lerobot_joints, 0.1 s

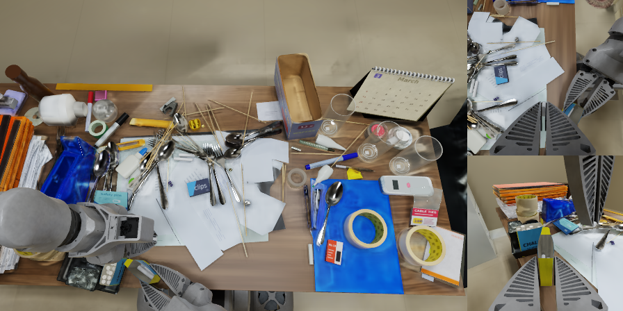R joints -95 -36 -36 -128 14 -33 15, 381 125 48, 44 77 -47, 86 -50 0, 30. L joints -28 49 125 -115 -56 44 -37, 457 114 129, 2 -25 -97, -100 -4 -1, 7. Camera 404 -78 812, 34 2 -94, 3 -100 -1
{"right_j1.pos": -95.2, "right_j2.pos": -36.0, "right_j3.pos": -35.6, "right_j4.pos": -127.9, "right_j5.pos": 14.4, "right_j6.pos": -32.9, "right_j7.pos": 14.6, "right_grip.pos": 25, "left_j1.pos": -27.8, "left_j2.pos": 49.4, "left_j3.pos": 124.8, "left_j4.pos": -115.0, "left_j5.pos": -56.4, "left_j6.pos": 44.5, "left_j7.pos": -37.2, "left_grip.pos": 6}

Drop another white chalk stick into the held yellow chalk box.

{"right_j1.pos": -95.2, "right_j2.pos": -36.0, "right_j3.pos": -35.6, "right_j4.pos": -127.9, "right_j5.pos": 14.4, "right_j6.pos": -32.9, "right_j7.pos": 14.6, "right_grip.pos": 24, "left_j1.pos": -30.9, "left_j2.pos": 54.0, "left_j3.pos": 130.2, "left_j4.pos": -118.8, "left_j5.pos": -37.4, "left_j6.pos": 27.7, "left_j7.pos": -52.4, "left_grip.pos": 1}
